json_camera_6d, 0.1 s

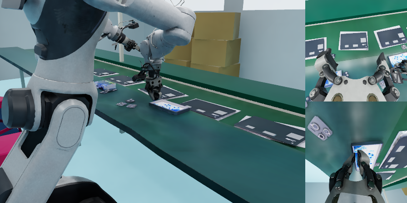R 6 -13 1323, 1 95 30, 80 -19 57, 5. L -80 -290 1530, 72 41 56, 49 27 -83, 121. Camera 428, 0 -95 -30
{"right": {"position": [0.006, -0.013, 1.323], "rotation": [-0.601, -0.232, 0.765, 0.799, -0.190, 0.571], "gripper": 0.005}, "left": {"position": [-0.080, -0.290, 1.530], "rotation": [0.491, -0.871, 0.005, 0.491, 0.272, -0.828], "gripper": 0.121}}

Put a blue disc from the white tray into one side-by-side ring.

{"right": {"position": [-0.029, -0.018, 1.323], "rotation": [-0.610, -0.237, 0.756, 0.792, -0.188, 0.581], "gripper": 0.002}, "left": {"position": [-0.080, -0.290, 1.530], "rotation": [0.491, -0.871, 0.005, 0.491, 0.272, -0.828], "gripper": 0.121}}
